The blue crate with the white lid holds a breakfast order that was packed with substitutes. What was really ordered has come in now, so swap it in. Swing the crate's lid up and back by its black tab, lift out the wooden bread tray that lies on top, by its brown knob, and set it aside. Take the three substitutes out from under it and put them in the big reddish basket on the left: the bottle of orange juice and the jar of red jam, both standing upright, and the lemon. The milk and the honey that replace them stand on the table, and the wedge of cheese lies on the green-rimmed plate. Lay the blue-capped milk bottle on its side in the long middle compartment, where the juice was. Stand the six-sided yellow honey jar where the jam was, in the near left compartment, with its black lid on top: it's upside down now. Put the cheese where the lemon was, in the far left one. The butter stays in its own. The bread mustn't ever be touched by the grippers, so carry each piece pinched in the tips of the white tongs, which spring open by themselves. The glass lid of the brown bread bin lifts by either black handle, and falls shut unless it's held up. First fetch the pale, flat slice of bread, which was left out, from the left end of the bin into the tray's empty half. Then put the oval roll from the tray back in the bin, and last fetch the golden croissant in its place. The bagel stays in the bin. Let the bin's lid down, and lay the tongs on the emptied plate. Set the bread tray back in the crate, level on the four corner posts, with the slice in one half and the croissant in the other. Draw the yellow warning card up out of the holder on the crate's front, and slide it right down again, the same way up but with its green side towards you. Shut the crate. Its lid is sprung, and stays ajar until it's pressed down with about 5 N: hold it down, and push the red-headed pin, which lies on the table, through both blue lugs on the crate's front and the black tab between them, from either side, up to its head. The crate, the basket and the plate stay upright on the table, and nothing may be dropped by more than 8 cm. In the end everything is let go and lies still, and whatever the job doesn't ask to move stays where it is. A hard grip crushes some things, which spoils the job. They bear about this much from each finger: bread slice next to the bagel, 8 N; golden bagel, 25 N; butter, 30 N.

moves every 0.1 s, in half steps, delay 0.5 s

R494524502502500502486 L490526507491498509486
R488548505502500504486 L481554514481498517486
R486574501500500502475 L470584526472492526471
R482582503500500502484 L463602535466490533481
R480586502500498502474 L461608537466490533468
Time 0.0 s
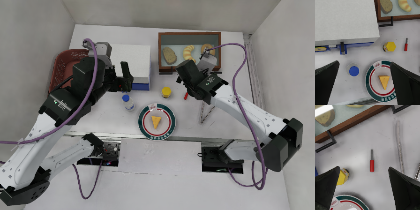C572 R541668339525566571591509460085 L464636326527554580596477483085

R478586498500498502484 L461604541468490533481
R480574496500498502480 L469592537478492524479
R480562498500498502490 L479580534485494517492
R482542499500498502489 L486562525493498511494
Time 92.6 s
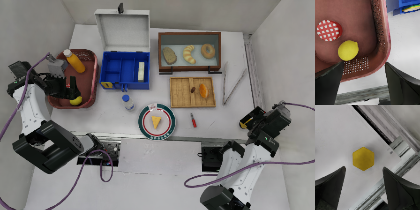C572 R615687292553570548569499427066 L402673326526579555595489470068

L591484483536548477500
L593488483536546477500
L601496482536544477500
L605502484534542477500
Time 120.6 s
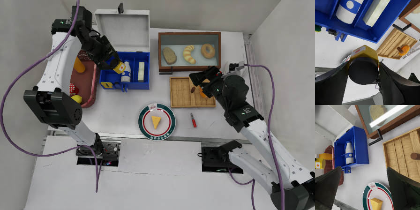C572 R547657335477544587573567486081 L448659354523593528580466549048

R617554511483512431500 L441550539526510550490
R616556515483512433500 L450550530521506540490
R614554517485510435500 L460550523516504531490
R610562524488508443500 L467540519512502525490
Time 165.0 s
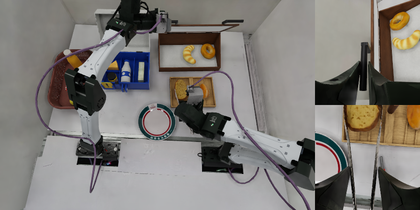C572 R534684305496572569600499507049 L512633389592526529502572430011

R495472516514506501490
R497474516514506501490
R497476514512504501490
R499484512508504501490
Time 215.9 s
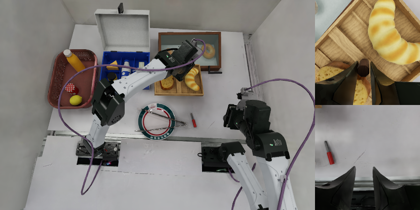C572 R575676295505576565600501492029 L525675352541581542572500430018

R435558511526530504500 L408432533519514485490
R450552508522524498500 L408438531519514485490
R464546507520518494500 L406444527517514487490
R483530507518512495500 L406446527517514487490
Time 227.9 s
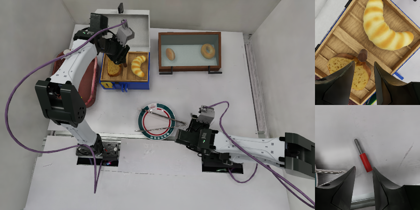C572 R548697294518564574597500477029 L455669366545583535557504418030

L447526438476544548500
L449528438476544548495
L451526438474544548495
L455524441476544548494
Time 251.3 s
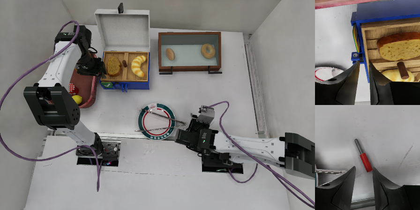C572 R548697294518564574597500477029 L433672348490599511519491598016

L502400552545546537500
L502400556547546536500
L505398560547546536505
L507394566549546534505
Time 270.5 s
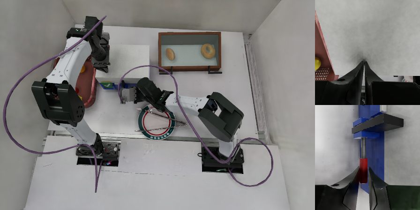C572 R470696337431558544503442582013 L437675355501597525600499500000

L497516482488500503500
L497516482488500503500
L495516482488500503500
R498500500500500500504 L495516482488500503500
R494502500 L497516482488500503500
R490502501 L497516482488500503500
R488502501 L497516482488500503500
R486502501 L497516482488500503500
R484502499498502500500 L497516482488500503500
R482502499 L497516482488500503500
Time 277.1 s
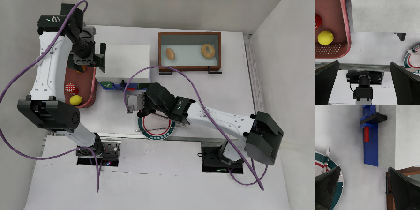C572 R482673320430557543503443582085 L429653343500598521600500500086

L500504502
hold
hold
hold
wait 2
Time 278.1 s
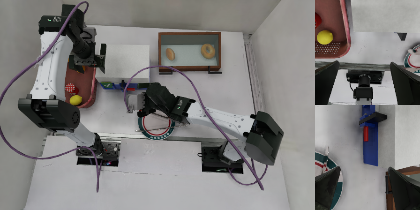C572 R482673320430557543503443582085 L429654343500598520600500500086

hold
hold
hold
hold
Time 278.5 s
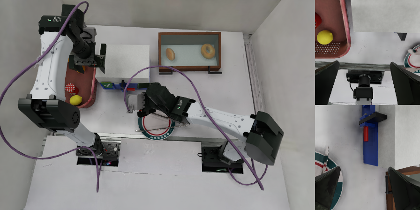C572 R482673320430557543503443582085 L429654343500598520600500500086

hold
hold
hold
hold
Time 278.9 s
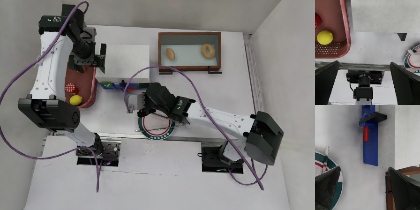C572 R482673320430557543503443582085 L429654343500598520600500500086

done
